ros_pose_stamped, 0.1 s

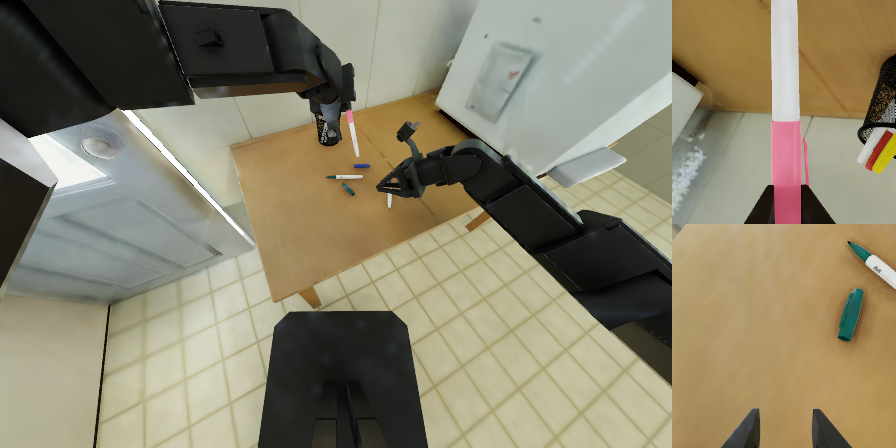R 526 -92 122, 22 72 -65, 80 -52 -30, 24. L 702 -5 212, 58 -44 -68, 21 89 -39, 11. Base. Camera 220 25 470, 50 -1 -87, -1 -100 0
right_pose: {position: {x: 0.5261, y: -0.0921, z: 0.1221}, orientation: {x: -0.825, y: -0.381, z: -0.278, w: 0.311}}
right_gripper: {position: 0.0235}
left_pose: {position: {x: 0.7017, y: -0.0048, z: 0.2117}, orientation: {x: 0.034, y: 0.917, z: -0.227, w: 0.327}}
left_gripper: {position: 0.0114}
base: {forward: 0.0000, left: 0.0000, turn_left: 0.000}

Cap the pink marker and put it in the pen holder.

right_pose: {position: {x: 0.5262, y: -0.0926, z: 0.1221}, orientation: {x: -0.825, y: -0.381, z: -0.278, w: 0.311}}
right_gripper: {position: 0.0242}
left_pose: {position: {x: 0.7556, y: 0.0051, z: 0.2331}, orientation: {x: 0.099, y: 0.907, z: -0.183, w: 0.366}}
left_gripper: {position: 0.0000}
